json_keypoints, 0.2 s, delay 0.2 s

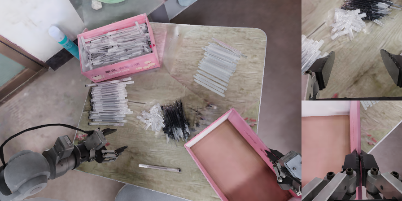R 214 -325 150, 53 41 -74, 62 -79 1, 6. L 229 113 127, 37 -41 -84, -76 -65 -1, 64. Camera 160 -185 863, 25 26 -93, 7 -97 -25
{"right": {"points": [150.6, -374.3, 238.5, 206.6, -314.6, 149.8, 222.4, -334.7, 149.9]}, "left": {"points": [185.4, 162.0, 227.2, 197.4, 85.4, 126.3, 261.2, 140.7, 127.3]}}

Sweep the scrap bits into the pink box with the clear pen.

{"right": {"points": [89.0, -442.0, 235.8, 163.3, -414.6, 145.1, 167.8, -434.1, 145.1]}, "left": {"points": [171.3, 127.4, 209.9, 171.7, 55.8, 106.2, 235.9, 98.7, 105.5]}}
